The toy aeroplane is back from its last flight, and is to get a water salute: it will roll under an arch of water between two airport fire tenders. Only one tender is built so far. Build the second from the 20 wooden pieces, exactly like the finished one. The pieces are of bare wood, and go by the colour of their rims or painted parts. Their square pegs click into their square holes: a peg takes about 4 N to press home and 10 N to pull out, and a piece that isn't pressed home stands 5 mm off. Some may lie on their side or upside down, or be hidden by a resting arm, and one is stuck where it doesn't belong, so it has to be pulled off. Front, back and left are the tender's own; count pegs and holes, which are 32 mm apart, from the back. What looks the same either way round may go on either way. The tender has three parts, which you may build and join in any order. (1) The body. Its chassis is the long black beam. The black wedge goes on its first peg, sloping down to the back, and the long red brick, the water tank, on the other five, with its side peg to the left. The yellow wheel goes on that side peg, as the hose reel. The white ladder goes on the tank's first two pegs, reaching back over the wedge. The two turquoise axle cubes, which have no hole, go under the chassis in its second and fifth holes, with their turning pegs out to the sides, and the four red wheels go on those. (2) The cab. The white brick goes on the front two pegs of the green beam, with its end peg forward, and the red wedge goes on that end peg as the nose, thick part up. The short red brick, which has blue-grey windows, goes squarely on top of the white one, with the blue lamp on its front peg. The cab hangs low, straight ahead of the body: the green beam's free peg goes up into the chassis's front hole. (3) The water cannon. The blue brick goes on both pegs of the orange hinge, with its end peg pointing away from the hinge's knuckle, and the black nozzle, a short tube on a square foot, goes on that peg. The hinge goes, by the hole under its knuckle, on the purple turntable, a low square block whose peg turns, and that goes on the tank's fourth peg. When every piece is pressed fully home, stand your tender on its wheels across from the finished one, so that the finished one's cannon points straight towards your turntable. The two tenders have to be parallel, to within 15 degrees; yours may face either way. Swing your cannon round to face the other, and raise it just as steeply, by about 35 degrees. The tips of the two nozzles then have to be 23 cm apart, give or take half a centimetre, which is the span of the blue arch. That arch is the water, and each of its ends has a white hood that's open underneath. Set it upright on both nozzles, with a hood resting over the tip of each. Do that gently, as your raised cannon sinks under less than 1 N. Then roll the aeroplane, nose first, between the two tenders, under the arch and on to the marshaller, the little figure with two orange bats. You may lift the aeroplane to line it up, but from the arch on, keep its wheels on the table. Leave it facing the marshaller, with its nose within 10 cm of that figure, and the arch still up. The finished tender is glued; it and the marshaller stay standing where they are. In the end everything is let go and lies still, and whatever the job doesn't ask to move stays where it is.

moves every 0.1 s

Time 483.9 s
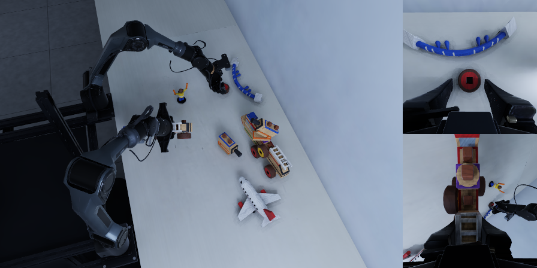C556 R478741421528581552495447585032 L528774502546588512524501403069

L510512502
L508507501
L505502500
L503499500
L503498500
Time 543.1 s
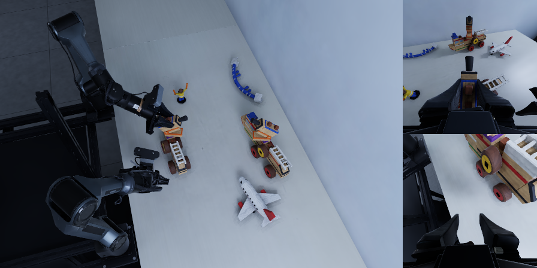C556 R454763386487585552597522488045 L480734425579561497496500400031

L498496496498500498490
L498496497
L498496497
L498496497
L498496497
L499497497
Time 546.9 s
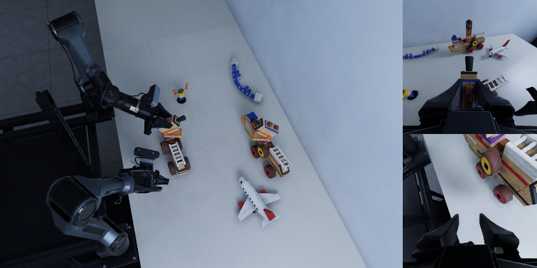C556 R454763386487585552597522488045 L478734425582557496496498400031

hold
hold
L500500500500500500519
L499501500500500500519
L500501500500500500512
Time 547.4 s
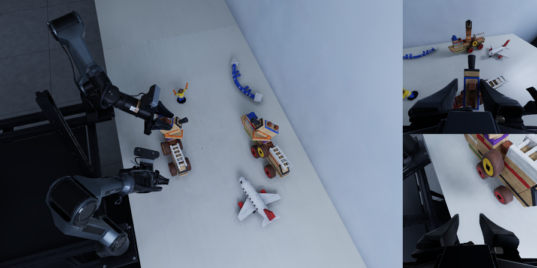C556 R454763386487585552597522488045 L478733424582557496496498400048

hold
L495498501
L491495501
L484491501
L478489502
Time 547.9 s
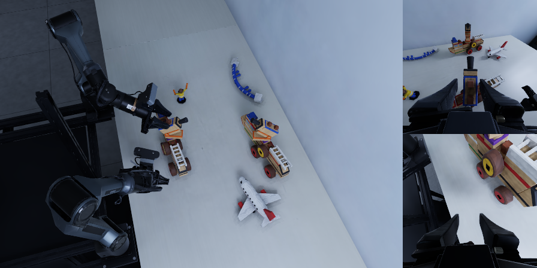C556 R454763386487585552597522488045 L476730424583556495495498400048

L489487505500497501500
L502485507499494500500
L514483507498491499500
L520479506497490498500
L525479509497488498500
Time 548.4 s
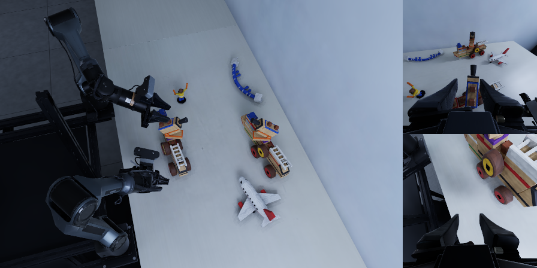C556 R454763386487585552597522488045 L478722426585553501503497400048

L527481511498487498500
L531481514497485498500
L533481517497484498500
L540479525496480499500
L546477532495476499500
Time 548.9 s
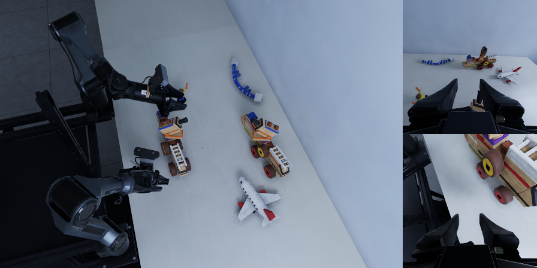C556 R454763386487585552597522488045 L492713434585549518525492404048

L549479541494473500500
L549483547493472501500
L547491553492472503500
L544497556491473504500
L540505559490475505500
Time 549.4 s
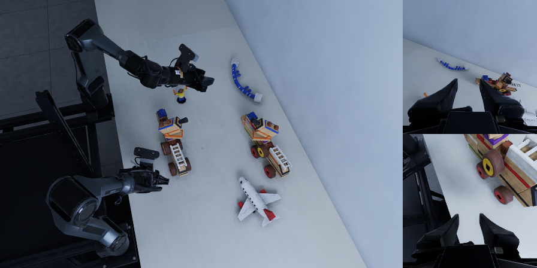C556 R454763386487585552597522488045 L511706456572553545561484422048

L537510560488476505500
L533518561487477506500
L530524561486478507500
L526531560484481508500
L524535558483483508500
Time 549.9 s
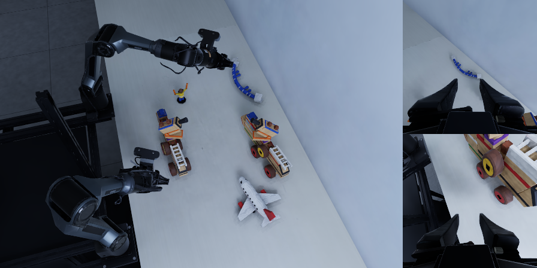C556 R454763386487585552597522488045 L523714483549567555584479450048

L521540556481486507500
L519544554480488506500
L517548551478491505500
L517550549477493504500
L517552546476496501500
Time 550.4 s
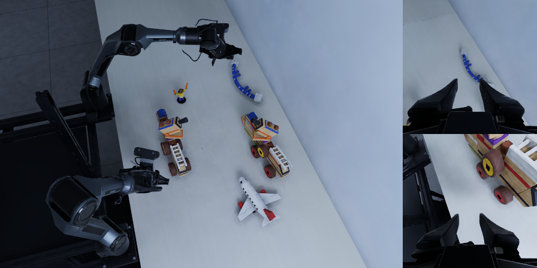C556 R454763386487585552597522488045 L528734507532585542594478473048

L518552544476497498500
L518553543476499495500
L518553542476500492500
L517551542478502488479
L517549542480502485479
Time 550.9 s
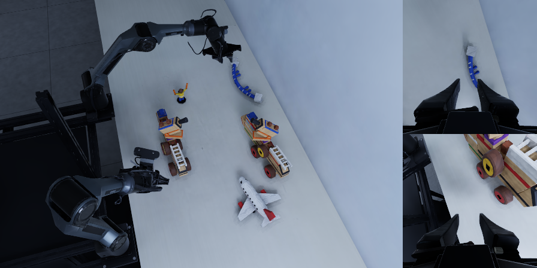C556 R454763386487585552597522488045 L530756525532593516594470484039

L518539532487502486489
L518531522492501488500
L518517509497500492500
L518506500499500493500
L514499499500500494500
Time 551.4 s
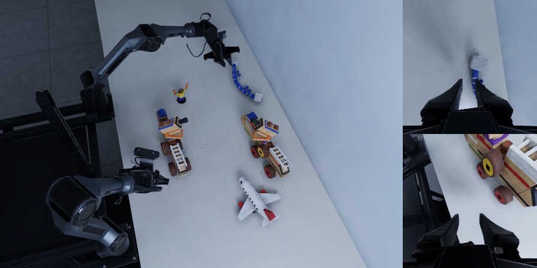C556 R454763386487585552597522488045 L533771534541591504591460488028

L512496499500500495500
L510496499500500496500
L509496499500500496500
L508497498499500496500
L508497498499500496500
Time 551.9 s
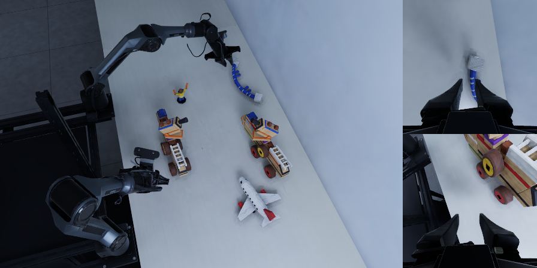C556 R454763386487585552597522488045 L534771534543590504590458488028

L507498499500500497500
L505498500
L503499500
hold
hold
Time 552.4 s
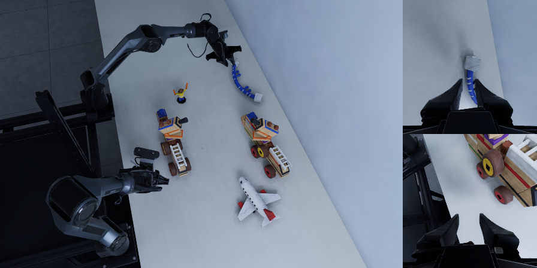C556 R454763386487585552597522488045 L536770534545589504589456488028

hold
hold
L505506500
L510513500
L511518499
L509520499
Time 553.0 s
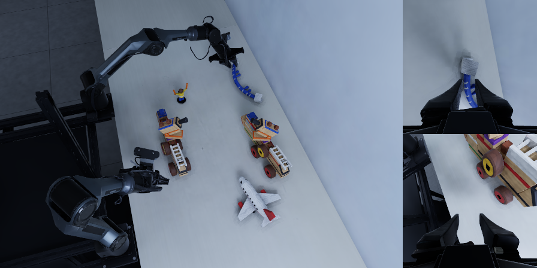C556 R454763386487585552597522488045 L539773534547588504588454487028

L505517499
L502512500
L499506500
L497502500
L497501500
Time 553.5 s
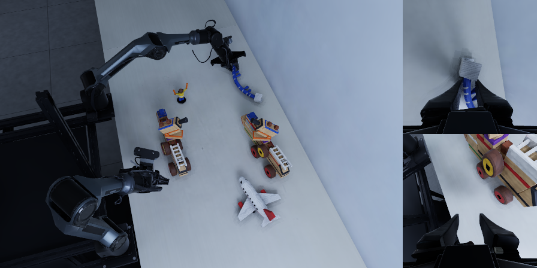C556 R454763386487585552597522488045 L541778533547588504588454488028

L497501500
L496501501500500501479
L497501500500501501479
L497501500500500501491
L498500501500500501491
